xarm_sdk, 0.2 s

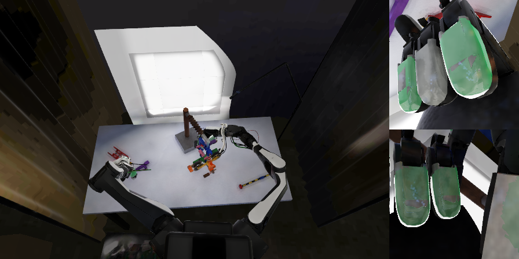R 464 27 183, -44 89 15, -76 -46 46, 17, tips 45 98 72, 49 54 77, 24 79 11, 36 79 -5, 51 78 -21. L 295 418 120, 6 -39 -92, 63 73 -27, 43, tips 20 -110 69, 21 -39 72, 16 -78 7, 32 -76 -5, 50 -74 -17. Camera -192 45 1306, 56 2 -83, 3 -100 0
right.set_servo_cartesian([464.3, 27.3, 183.5, 71.5, 61.2, -170.1])
right.set_gripper_position(152)
right.move_thumb(45.0, 97.9, 72.1)
right.move_index(49.1, 54.1, 76.8)
right.move_middle(24.3, 78.9, 10.7)
right.move_ring(36.1, 79.1, -5.5)
right.move_little(50.8, 77.7, -20.7)
left.set_servo_cartesian([295.3, 417.5, 119.9, -163.5, 17.0, 143.9])
left.set_gripper_position(373)
left.move_thumb(20.0, -109.7, 68.9)
left.move_index(21.2, -39.0, 72.4)
left.move_middle(15.9, -77.6, 7.0)
left.move_ring(32.4, -76.4, -5.2)
left.move_little(49.5, -74.3, -17.5)

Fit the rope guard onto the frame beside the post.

right.set_servo_cartesian([464.5, 27.2, 183.5, 71.5, 61.2, -170.2])
right.set_gripper_position(0)
right.move_thumb(44.9, 98.1, 72.2)
right.move_index(49.2, 53.7, 76.9)
left.set_servo_cartesian([300.9, 441.0, 102.3, -169.8, 14.1, 141.2])
left.set_gripper_position(347)
left.move_index(21.2, -38.7, 72.4)
